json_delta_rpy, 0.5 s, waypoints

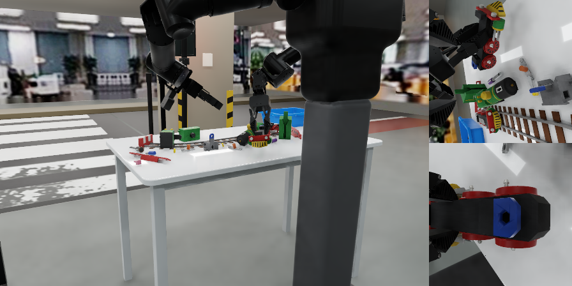R 291 70 87, -45 27 -85, -69 -72 13, 36. L 393 218 195, 1 -83 -56, 98 -9 15, 67. Camera -729 828 344, 86 -46 -23, -47 -88 0

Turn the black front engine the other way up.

{"right": {"position": {"x": -9.4, "y": 6.0, "z": -8.8}, "rotation": {"roll": 4.9, "pitch": -5.8, "yaw": 13.5}, "grip": 0.00}, "left": {"position": {"x": 0.2, "y": 0.0, "z": -0.1}, "rotation": {"roll": 0.0, "pitch": 0.0, "yaw": 0.1}}}
